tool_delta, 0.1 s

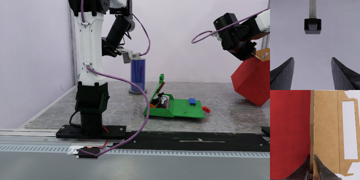R 478 77 843, 67 16 73, 49 -83 -26, 2. L -165 92 856, -49 86 13, -25 1 -97, 43. Camera 300, 0 26 96, 100 0 0

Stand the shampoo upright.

R490473505510497493498 L500500500500500500501
